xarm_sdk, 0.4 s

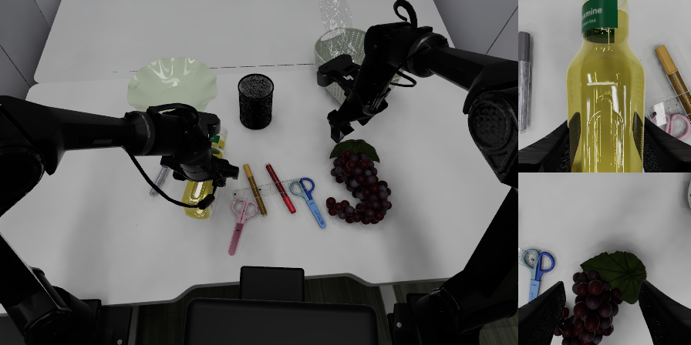R 363 -196 122, 7 7 -99, 62 -79 -1, 70. L 275 99 67, 26 -2 -96, -18 -98 -3, 50. Camera -114 -1 697, 54 -1 -84, -1 -100 1
right.set_servo_cartesian([362.8, -196.2, 121.6, -179.3, -5.9, 38.0])
right.set_gripper_position(596)
left.set_servo_cartesian([274.7, 99.4, 67.0, -178.2, -15.1, -10.6])
left.set_gripper_position(427)

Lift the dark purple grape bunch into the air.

right.set_servo_cartesian([330.2, -205.9, 116.2, -179.8, 0.7, 38.6])
right.set_gripper_position(594)
left.set_servo_cartesian([281.8, 92.6, 89.5, -179.6, -17.6, -10.1])
left.set_gripper_position(99)
